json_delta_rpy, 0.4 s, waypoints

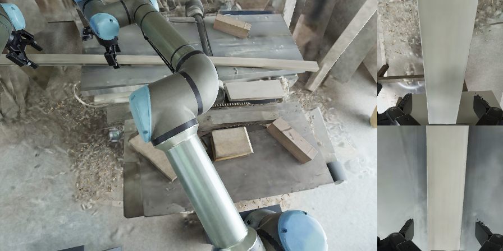R 778 93 15, -2 -16 -99, 99 -12 0, 88. L 814 406 18, -6 -49 -87, 99 -11 0, 88. Camera 66 1 799, 41 -17 -90, -19 -98 10

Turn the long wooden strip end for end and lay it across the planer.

{"right": {"position": {"x": 0.0, "y": -0.1, "z": 0.0}, "grip": 0.52}, "left": {"position": {"x": -0.2, "y": 0.4, "z": -0.3}, "rotation": {"roll": 0.0, "pitch": 0.0, "yaw": -0.1}, "grip": 0.52}}
